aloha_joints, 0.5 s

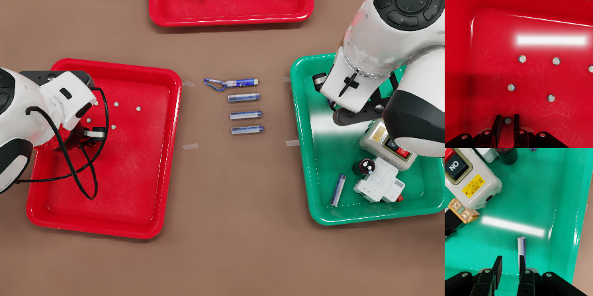R joints -24 49 60 -110 -56 124 -127, 528 -232 68, 0 -5 -100, -19 98 -5, 25. L joints -13 24 -14 -133 12 155 -38, 443 269 17, -1 0 -100, -1 -100 0, 20. Camera 307 -18 865, 14 2 -99, -2 -100 -2
[-0.233, 0.425, -0.248, -2.327, 0.215, 2.710, -0.658, 0.22, -0.422, 0.852, 1.040, -1.923, -0.969, 2.165, -2.224, 0.28]

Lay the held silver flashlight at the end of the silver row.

[-0.233, 0.425, -0.248, -2.327, 0.216, 2.710, -0.658, 0.22, -0.386, 0.923, 0.993, -1.889, -1.006, 2.231, -2.257, 0.27]
